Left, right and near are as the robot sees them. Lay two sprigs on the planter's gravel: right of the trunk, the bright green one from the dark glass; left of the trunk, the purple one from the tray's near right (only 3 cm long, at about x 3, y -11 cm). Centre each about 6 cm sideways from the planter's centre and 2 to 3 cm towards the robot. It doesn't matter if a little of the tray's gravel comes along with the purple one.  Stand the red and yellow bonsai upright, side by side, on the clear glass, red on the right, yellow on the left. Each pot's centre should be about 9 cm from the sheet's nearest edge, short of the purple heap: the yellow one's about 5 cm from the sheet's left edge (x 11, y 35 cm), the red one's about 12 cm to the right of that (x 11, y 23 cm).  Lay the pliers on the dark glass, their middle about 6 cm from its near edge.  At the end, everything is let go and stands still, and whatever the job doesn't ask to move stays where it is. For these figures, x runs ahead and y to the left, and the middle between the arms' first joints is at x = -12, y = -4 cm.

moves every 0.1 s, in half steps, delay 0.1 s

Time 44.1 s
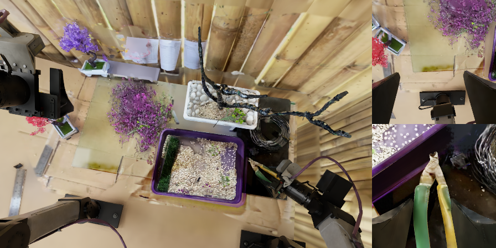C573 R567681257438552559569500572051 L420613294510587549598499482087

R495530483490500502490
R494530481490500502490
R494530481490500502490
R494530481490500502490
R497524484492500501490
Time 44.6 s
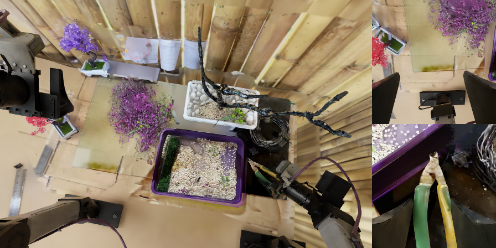C573 R567683257438552559569501572051 L420613294510587549598499482087

R501514492
R502506498
hold
hold
hold
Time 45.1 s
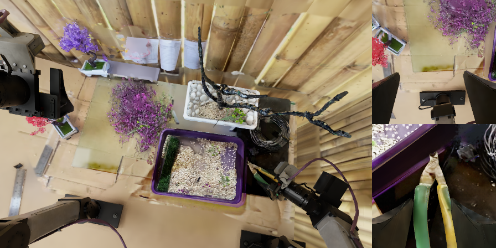C573 R566685255438554557569502572051 L420613294510587549598499482087

R498502498498500500520
R498500498500500500520
R498500500500500500518
R498500498
hold
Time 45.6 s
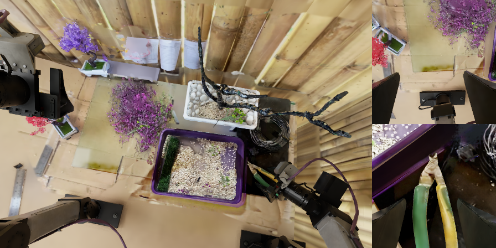C573 R567685255438554558569502572070 L420613294510587549598499482087

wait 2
R502480498
R504460497
R496432503499502496500
R492412512502504489500
R467426510495506483500
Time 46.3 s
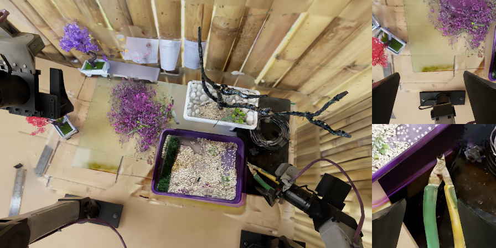C573 R564680252437555555569506572070 L420613294510587549598499482087

R448452505484512480500
R453476500479518484500
R457492500472528483500
R453502500472530479500
R445502502473532474500
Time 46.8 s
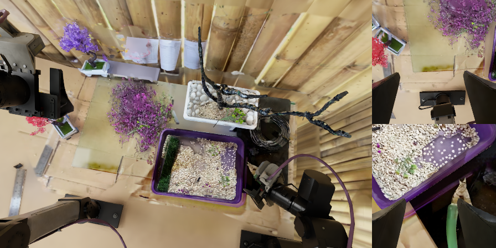C573 R550673250441565548566504575070 L420613294510587549598499482087

R470496512482534479500
R471492517484536479500
R458496514484534477500
R439494511483530475500
R464492517492530479500
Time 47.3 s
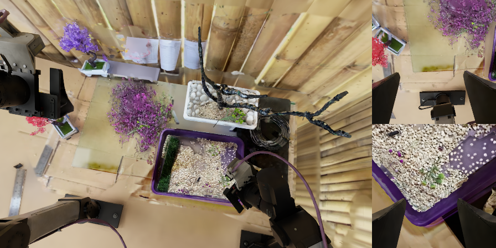C573 R536675246454580538570507571070 L420613294510587549598499482087

R466492516494532481500
R464492513494528481500
R455494510493524481500
R462492513495522485500
R468490516498520488500
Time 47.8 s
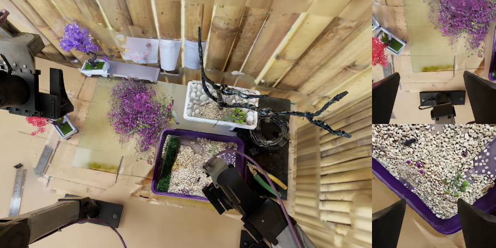C573 R527678243468590531577505564070 L420613294510587549598499482087

R472490515500518490500
R475490517503514491500
R479488516503512491500
R480488516503510493500
R480490516503508493500
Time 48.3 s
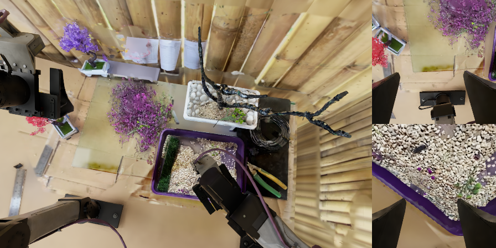C573 R522679242476593528581504559070 L420613294510587549598499482087

R478490514503508493500
R480490514505508493500
R487488517507506495500
R491488520508506497500
R495488519508504497500
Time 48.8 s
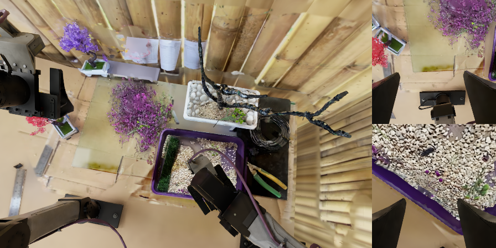C573 R519679241478594526582503557070 L420613294510587549598499482087

R495488519508504497500
R495488519508504497500
R495488519508504497500
R497490517508502497500
R499494508
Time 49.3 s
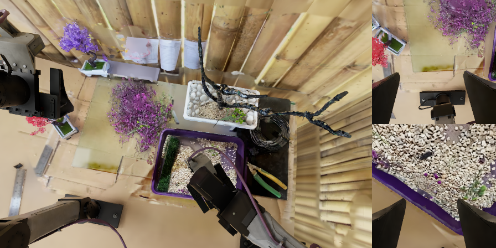C573 R519678243479594528583501556070 L420613294510587549598499482087

R501498504
hold
hold
hold
hold
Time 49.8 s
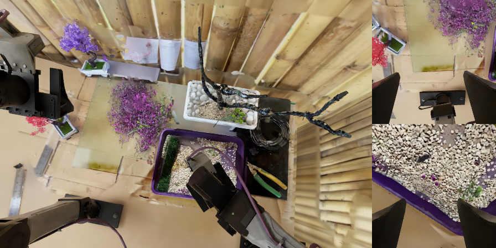C573 R519678244481594530583500556070 L420613294510587549598499482087

R498504498498500502464
R500508498498500502464
R500514498498500500479
R500520498
R502522498
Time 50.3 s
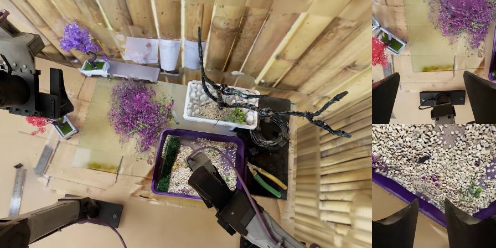C573 R518678244481593530583500556035 L420613294510587549598499482087

R505524495
R509528492
R510532490
R512534488
R512534488
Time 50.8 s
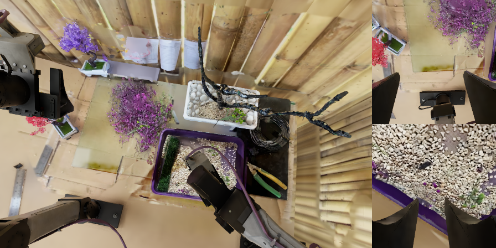C573 R517680245480593531583500556035 L420613294510587549598499482087

R514532487
R514534487
R512534488
R512530488
R512528488
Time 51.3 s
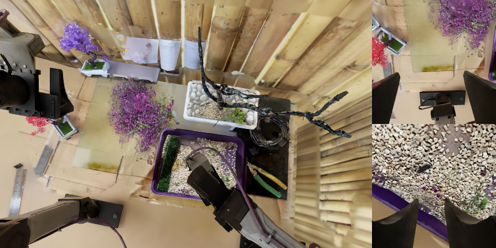C573 R517683245480593531583500556035 L420613294510587549598499482087

R512528490
R512532488
R514534487
R514534487
R514534487
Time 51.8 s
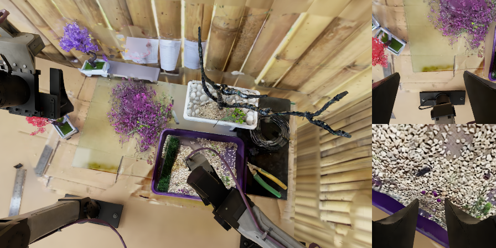C573 R517686245479593531583500556035 L420613294510587549598499482087

R500500500500500500500
R500500500500500500500
hold
hold
hold
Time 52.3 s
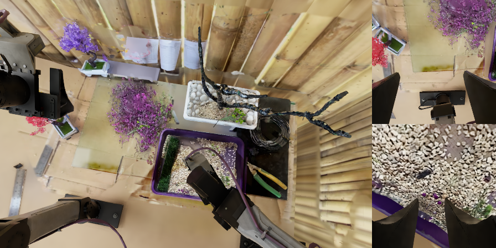C573 R517686246479593531583500556035 L420613294510587549598499482087

R500502500500500500494
R500500500500500500494
R498502500500500500488
R498502500500500502488
R500500500500500502488
R500500500500500500489
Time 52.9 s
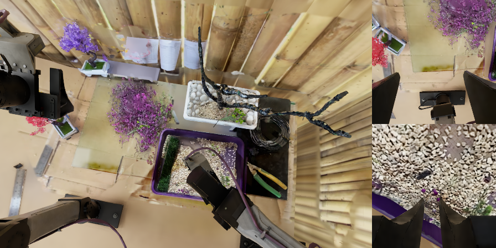C573 R516686246479592532583500556019 L420613294510587549598499482087

R502500498500500500490
R502500498500500500490
R502500498498500500491
R502500498498500500494
R500500498498500500504
